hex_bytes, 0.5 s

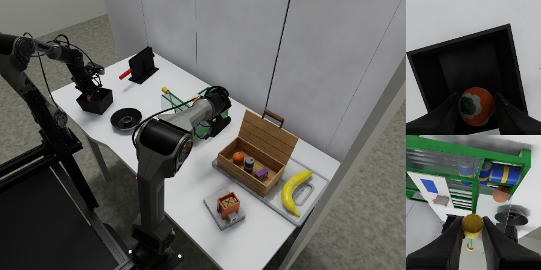R -22 644 714, -25 76 60, -71 27 -65, 21. L -475 763 953, 8 99 12, 84 0 -54, 41. Camera 836, 0 73 69, 100 0 0

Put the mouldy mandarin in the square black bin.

800800800800800800D137CE7FB92E800800800A32
